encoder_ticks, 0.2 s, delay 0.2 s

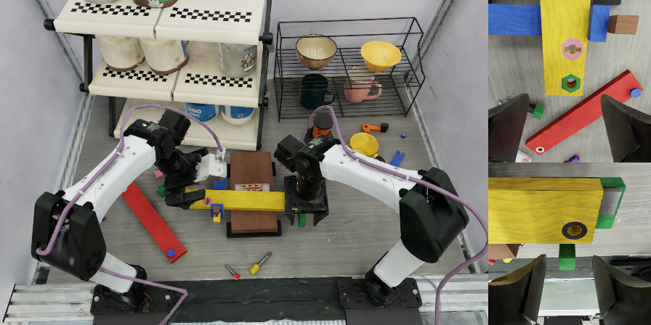R joints 40 91 66 -66 1 44, 171 -128 91, 0 -1 -100, -5 -100 1, 52. L joints -23 85 69 -64 23 67, 240 164 130, -2 -42 -91, -100 3 1, 81. Camera -193 21 953, 53 0 -85, -2 -100 -1
2504,3086,2797,1300,2064,2545,52,1783,3017,2831,1317,2308,2808,81

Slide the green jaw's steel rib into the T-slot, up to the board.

2504,3086,2797,1300,2064,2545,52,1785,3010,2812,1343,2338,2825,81
